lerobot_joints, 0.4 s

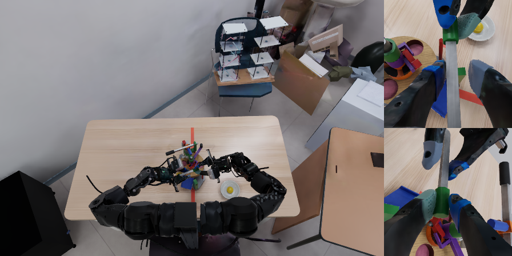R joints 39 47 -63 79 -25 28 53, 258 -26 205, -5 93 -37, 71 29 64, 15. L joints -27 -54 58 106 -49 -27 19, 243 15 197, 21 -83 -52, -95 -29 8, 21. Camera -131 -18 1224, 52 1 -86, -2 -100 -2
{"right_j1.pos": 38.6, "right_j2.pos": 47.0, "right_j3.pos": -63.2, "right_j4.pos": 78.6, "right_j5.pos": -25.1, "right_j6.pos": 28.5, "right_j7.pos": 52.7, "right_grip.pos": 16, "left_j1.pos": -27.2, "left_j2.pos": -53.7, "left_j3.pos": 57.6, "left_j4.pos": 105.7, "left_j5.pos": -48.8, "left_j6.pos": -27.1, "left_j7.pos": 19.4, "left_grip.pos": 22}

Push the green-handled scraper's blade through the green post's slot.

{"right_j1.pos": 30.4, "right_j2.pos": 49.8, "right_j3.pos": -61.3, "right_j4.pos": 81.0, "right_j5.pos": -15.6, "right_j6.pos": 28.0, "right_j7.pos": 48.3, "right_grip.pos": 0, "left_j1.pos": -22.9, "left_j2.pos": -64.8, "left_j3.pos": 55.0, "left_j4.pos": 108.3, "left_j5.pos": -48.0, "left_j6.pos": -29.2, "left_j7.pos": 7.3, "left_grip.pos": 37}
